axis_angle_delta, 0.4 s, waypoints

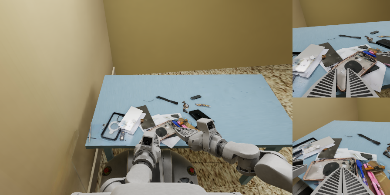R 455 -127 60, 68 54 -50, 54 -83 -15, 0. L 421 -10 60, 84 -16 -51, -20 -98 -2, 20. Camera -58 16 795, 70 0 -71, 0 -100 0

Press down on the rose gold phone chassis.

right position: 1.1 1.1 -0.9
left position: 1.0 0.0 -0.6; rotation: 0.13 0.99 0.04 1.7; gripper: 2.0
